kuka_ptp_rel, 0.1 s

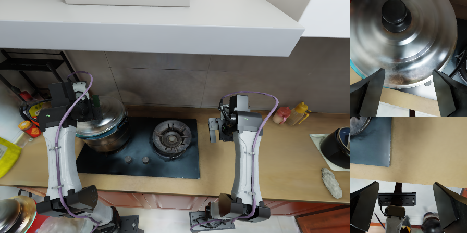R joints -12 85 110 -88 -4 -11, 268 -277 303, 47 -2 -88, 0 -100 2, 87. L joints 12 94 121 -66 3 4, 389 308 365, 78 12 -62, 13 -99 -2, 74. Camera -75 -40 873, 65 -4 -76, -6 -100 1

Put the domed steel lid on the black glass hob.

L: PTP_REL {A1 -0.01, A2 0.95, A3 -0.37, A4 2.32, A5 -0.51, A6 -0.38}
L: GRIP(73.6)
